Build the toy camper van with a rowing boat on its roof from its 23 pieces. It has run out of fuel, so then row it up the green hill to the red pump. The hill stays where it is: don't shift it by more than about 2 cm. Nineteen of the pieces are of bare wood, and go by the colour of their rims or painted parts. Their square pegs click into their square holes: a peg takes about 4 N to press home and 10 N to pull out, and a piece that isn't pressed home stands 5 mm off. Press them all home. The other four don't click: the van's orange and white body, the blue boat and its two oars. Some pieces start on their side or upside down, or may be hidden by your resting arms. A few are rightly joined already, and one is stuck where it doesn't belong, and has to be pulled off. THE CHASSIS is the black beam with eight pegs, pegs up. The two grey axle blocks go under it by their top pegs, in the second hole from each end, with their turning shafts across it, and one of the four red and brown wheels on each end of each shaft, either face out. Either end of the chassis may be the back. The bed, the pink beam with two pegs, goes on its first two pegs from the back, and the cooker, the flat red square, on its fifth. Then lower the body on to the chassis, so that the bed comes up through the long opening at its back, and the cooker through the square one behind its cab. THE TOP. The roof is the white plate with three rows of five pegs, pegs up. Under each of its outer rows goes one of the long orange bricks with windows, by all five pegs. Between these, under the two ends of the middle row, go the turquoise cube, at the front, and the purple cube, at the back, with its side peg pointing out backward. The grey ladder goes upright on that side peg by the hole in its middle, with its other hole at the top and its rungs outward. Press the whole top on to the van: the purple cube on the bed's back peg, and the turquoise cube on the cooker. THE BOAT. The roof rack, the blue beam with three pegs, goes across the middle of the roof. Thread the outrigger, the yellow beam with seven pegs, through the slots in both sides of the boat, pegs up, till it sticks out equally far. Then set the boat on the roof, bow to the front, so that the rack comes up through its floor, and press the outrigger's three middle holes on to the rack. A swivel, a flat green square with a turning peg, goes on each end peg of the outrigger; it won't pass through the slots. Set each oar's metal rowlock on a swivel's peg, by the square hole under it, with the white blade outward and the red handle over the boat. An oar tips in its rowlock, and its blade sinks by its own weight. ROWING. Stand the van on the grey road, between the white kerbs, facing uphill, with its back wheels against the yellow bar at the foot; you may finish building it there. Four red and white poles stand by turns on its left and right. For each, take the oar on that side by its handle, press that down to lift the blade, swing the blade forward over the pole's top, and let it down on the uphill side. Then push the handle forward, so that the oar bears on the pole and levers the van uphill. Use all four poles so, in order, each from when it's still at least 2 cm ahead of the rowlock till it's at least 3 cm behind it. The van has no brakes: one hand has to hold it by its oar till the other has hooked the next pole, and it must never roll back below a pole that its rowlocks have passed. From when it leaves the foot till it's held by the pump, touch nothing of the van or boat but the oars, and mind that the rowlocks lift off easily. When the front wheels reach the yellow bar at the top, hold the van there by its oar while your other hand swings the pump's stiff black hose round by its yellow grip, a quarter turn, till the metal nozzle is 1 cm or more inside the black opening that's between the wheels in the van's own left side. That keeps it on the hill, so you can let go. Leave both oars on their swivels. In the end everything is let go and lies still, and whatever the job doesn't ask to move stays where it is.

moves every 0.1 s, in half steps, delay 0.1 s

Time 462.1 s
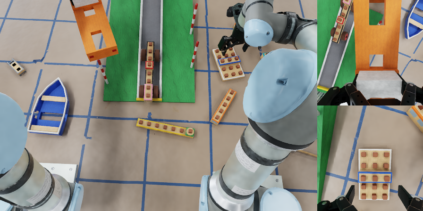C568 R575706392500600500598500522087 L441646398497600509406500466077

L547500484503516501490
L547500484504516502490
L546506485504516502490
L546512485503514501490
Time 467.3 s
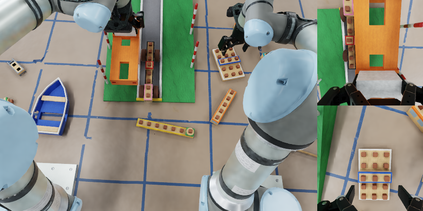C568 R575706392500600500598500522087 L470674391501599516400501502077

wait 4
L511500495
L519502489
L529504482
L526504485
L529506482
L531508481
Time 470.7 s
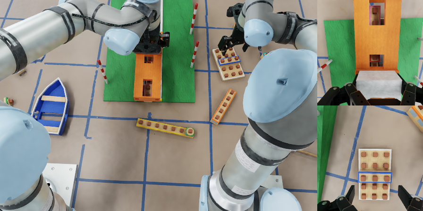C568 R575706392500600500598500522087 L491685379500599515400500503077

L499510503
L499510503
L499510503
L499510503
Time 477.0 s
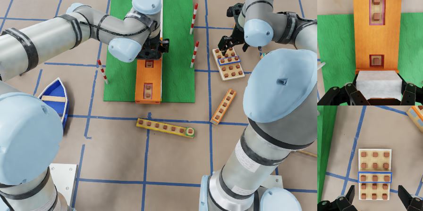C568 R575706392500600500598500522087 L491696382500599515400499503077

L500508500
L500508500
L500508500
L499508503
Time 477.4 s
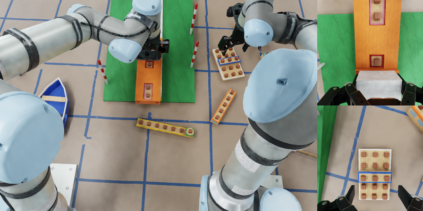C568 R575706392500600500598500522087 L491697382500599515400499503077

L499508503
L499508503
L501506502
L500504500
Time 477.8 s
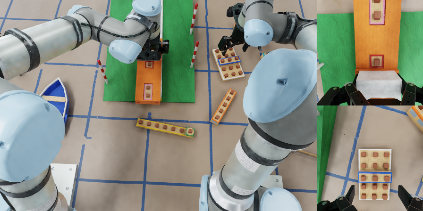C568 R575706392500600500598500522087 L491698382500599515400499503077

hold
hold
hold
L500500500501500497514
L500500500501500497510
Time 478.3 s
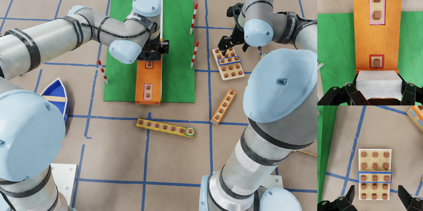C568 R575706392500600500598500522087 L491698382500599515400499503077

L500500500501500497510
L500500500500500500510
L500500500500500500510
hold
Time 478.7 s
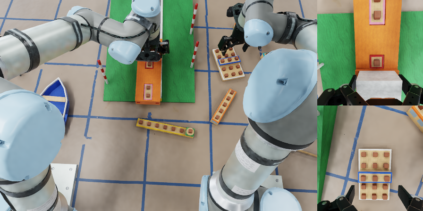C568 R575706392500600500598500522087 L491698382501599516400500503087

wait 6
L501488497
L501476494
L501474494
L501464494
L501458494
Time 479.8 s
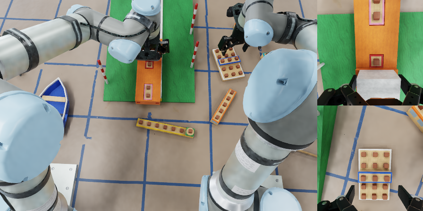C568 R575706392500600500598500522087 L491697382500599515400500503087

L500454493
L501456494
L500456493
L500456493
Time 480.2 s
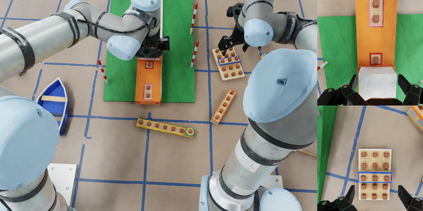C568 R575706392500600500598500522087 L491692381500599515400500503087

L501464494
L501474497
L501484497
L502490499
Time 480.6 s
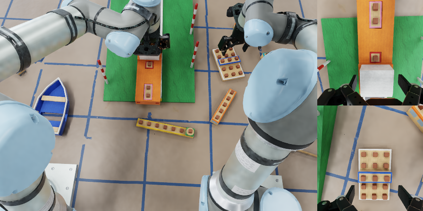C568 R575706392500600500598500522087 L491688380500599515400500503087

L500494500
L500494500
L500496500
L500496500
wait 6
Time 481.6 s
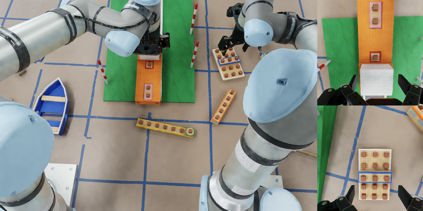C568 R575706392500600500598500522087 L491687380500599516400500503087

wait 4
R500512500
R503522501
R503526501
R502532499
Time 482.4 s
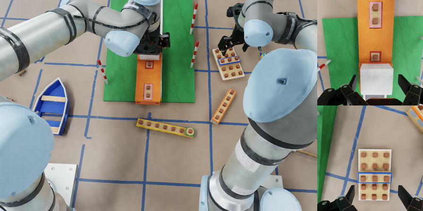C568 R575707392500600500598500522087 L491687380501599516400500503087

R502534499
R502534499
R502532499
R502530499
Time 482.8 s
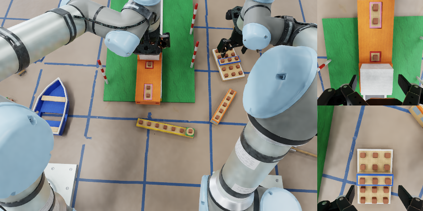C568 R575711392500600500598500522087 L491687380501599516400500503087

R500526500
R499524498
R499522498
R499522498
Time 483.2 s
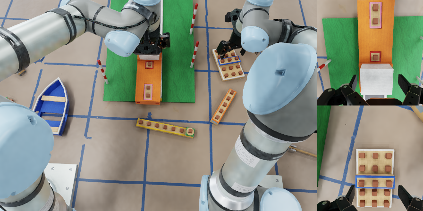C568 R576713392500600500598500522087 L491687380501599516400500503087

R499520498
R499518498
R501518497
R501516497
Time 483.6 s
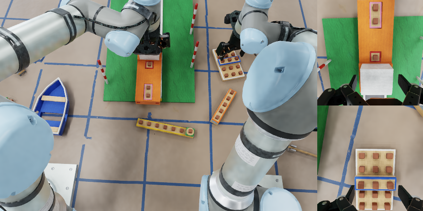C568 R576716392500600500598500522087 L491687380501599516400500503087

R500514500
R500514500
R500512500
R500510500
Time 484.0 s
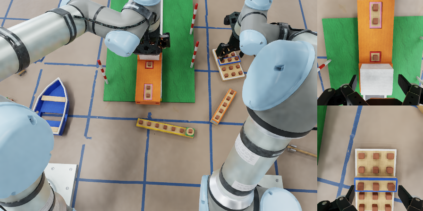C568 R576717392500600500598500522087 L491687380501599516400500503087

R499510498
R501510497
R501512497
R501512497
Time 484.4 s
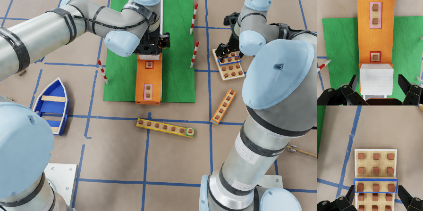C568 R576718392500600500598500522087 L491687380501599516400500503087

R499512498
R500512500
R500510500
R500510500
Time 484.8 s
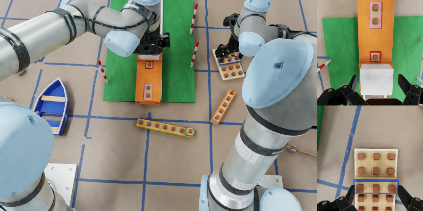C568 R576719392500600500598500522087 L491687380501599516400500503087

R499508498498500501460
R501506497498500501460
R501504497498500501460
hold
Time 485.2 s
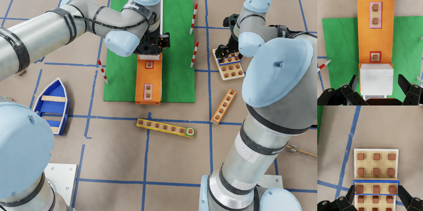C568 R575720392500600500598500522082 L491687380501599516400500503087

R501502497500500500460
R501500497500500500460
R501500497500500500460
hold
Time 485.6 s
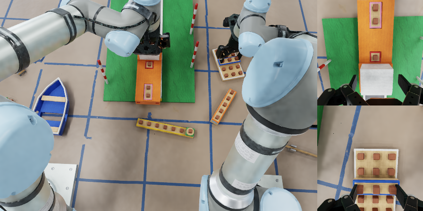C568 R575720392500600500598500522077 L491687380501599516400500503087

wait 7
R500488500
R500476500
R503464501
R502466503
R508462502
R516464499
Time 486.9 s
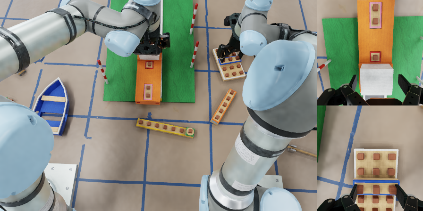C568 R576717391500600499598500522077 L491687380501599516400500503087

R522462497
R525460495500502500490
R528458495
R527460493
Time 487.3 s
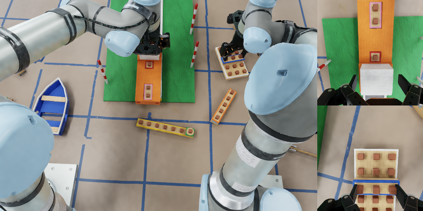C568 R578713391500600499598500521077 L491687380501599516400500503087

R531462493
R533466492502502499490
R538468491
R539470490502504499490
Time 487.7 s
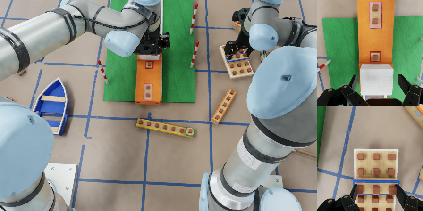C568 R581709389500600499598501521077 L491687380501599516400500503087

R540472487
R540472484
R540472484
R539474485
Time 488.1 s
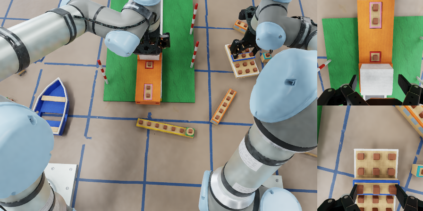C568 R586705388500600500598500519077 L491687380501599516400500503087

R539476485500502500490
R541478486
R541478486500504500490
R543480485
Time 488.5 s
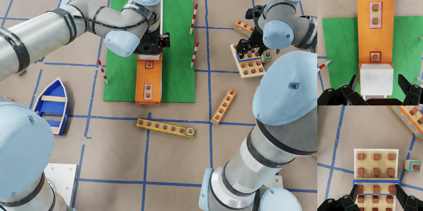C568 R591703386500600499598500519077 L491687380501599516400500503087

R543480485
R543480485
R543480485500504500490
R541480486
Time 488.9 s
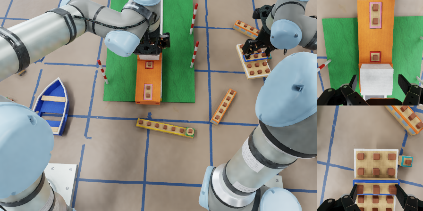C568 R596700384500600499598500517077 L491687380501599516400500503087

R543482485
R543484485
R545486484
R545486484502502499490
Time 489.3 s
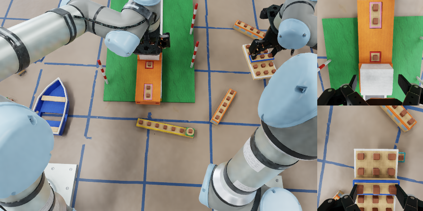C568 R601698382500600499599500516077 L491687380501599516400500503087

R545486484
R545486484502504499490
R545486484
R543488485
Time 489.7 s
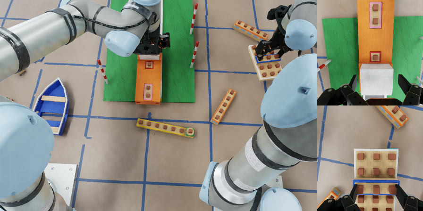C568 R606697380500600500599500515077 L491687380501599516400500503087

R543492485
R539494485
R537496487500502500490
R532498487
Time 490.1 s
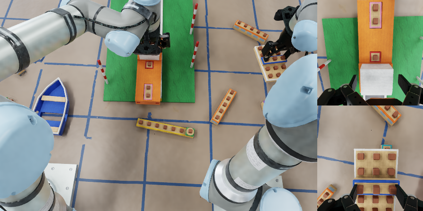C568 R611696378500600500599500514077 L491687380501599516400500503087

R531500488
R528500491
R526500492
R524500493
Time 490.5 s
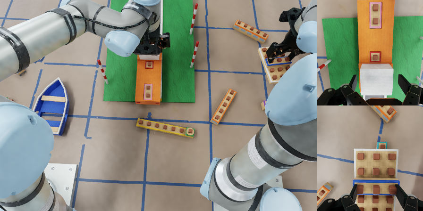C568 R615696376500600500599500514077 L491687380501599516400500503087

R520500494500502500490
R518500495
R517498496
R515498497
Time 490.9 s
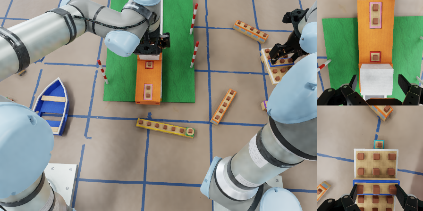C568 R618696375500600499599500513077 L491687380501599516400500503087

R510500498
R509502499
R507504500
R507506500
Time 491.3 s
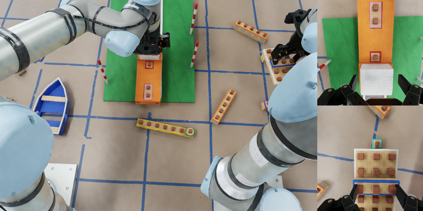C568 R619696375500600499599500513077 L491687380501599516400500503087

R507508500
R506508498
R504510499
R504508499
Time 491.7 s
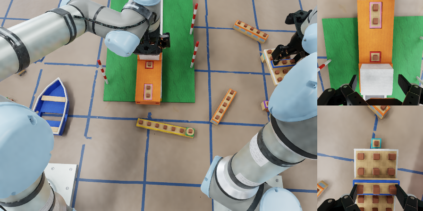C568 R620697375500600500599500513077 L491687380501599516400500503087

R504508499
R506508501
R506508501
R506508501
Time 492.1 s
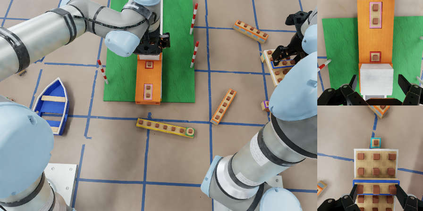C568 R620697374500600500599500513077 L491687380501599516400500503087

R504510499
R504508499
R504508499
R503506501
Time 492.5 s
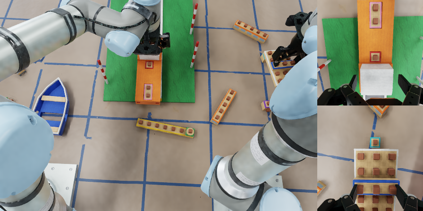C568 R621698374500600500599500513077 L491687380501599516400500503087

R501504502
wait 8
R500502510
R499504520
R498508528
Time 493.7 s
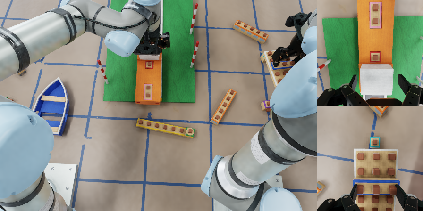C568 R621699375500600500599500513077 L491687380501599516400500503087

R498508528
R497512527
R497514524
R498516521
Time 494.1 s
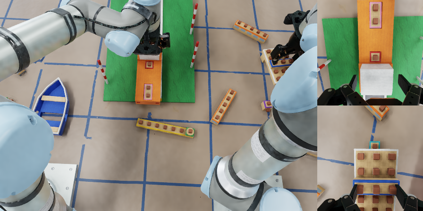C568 R621700378500600500599500513077 L491687380501599516400500503087

R498516521
R498516518
R497514517
R499512516
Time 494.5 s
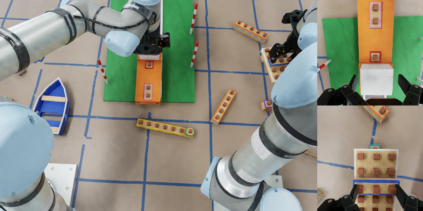C568 R620702380500600500599500513077 L491687380501599516400500503087

R499512513
R499510513
R500510510
R498510508
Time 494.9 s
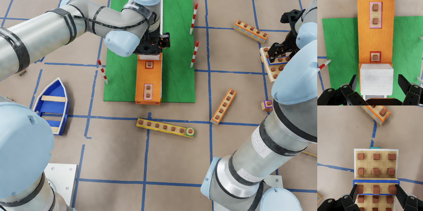C568 R620703382500600500599500513077 L491687380501599516400500503087

R499510506
R499510503
R498510501
R500510500
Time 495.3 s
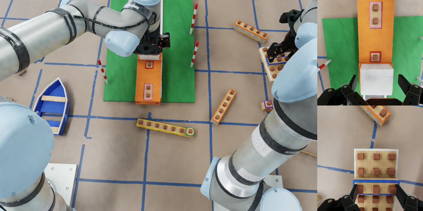C568 R620704383500600500599500513077 L491687380501599516400500503087

R500510500
R499510498
R499510498
R499510498
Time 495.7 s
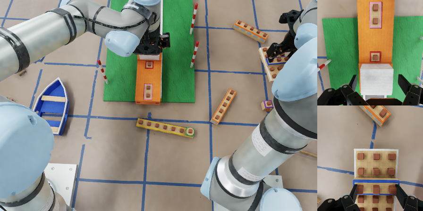C568 R620705383500600500599500513077 L491687380501599516400500503087

R499512498
R498512497
R498512497
R498510497
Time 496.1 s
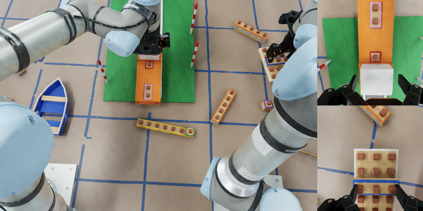C568 R620706384500600500599500513077 L491687380501599516400500503087

R498508497
R498506497
R501506497
R501504497
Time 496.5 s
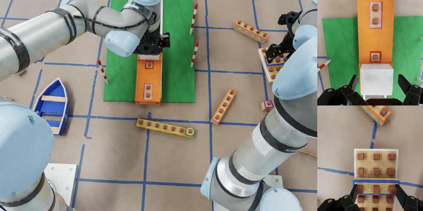C568 R620707383500600500599500513077 L491687380501599516400500503087

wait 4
R500502500
R500504500
R500504500
R500506500
